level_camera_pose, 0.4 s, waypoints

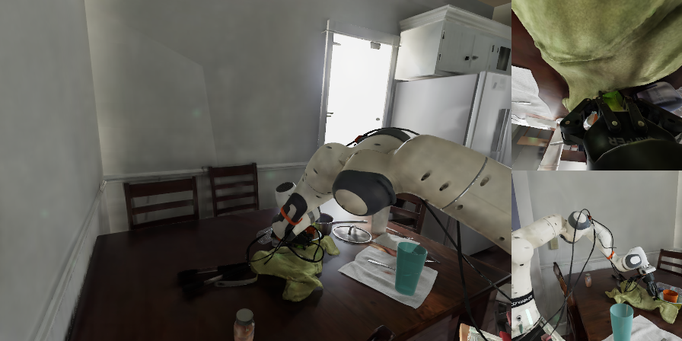R 214 558 1001, 29 90 33, -84 8 54, 38. Camera 586, 1 21 98, 100 -3 0
R554639500529590533416508554038

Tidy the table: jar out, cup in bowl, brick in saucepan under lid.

R554641501529590534416507554000
